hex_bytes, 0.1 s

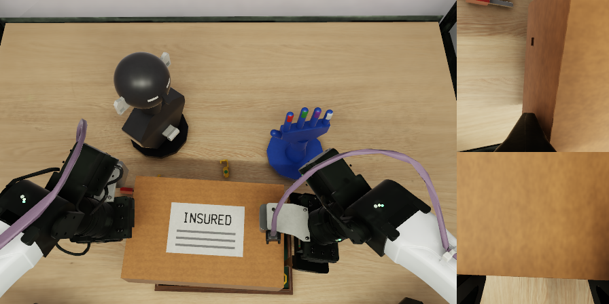R 114 740 157, -42 91 -2, 3 3 100, 79. L -176 731 181, 27 95 14, 96 -27 2, 0. Camera 871, 1 92 40, 100 -1 0

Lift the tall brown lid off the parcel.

8527EB8468087DB80F2187E07797CC8027E37FDFFF
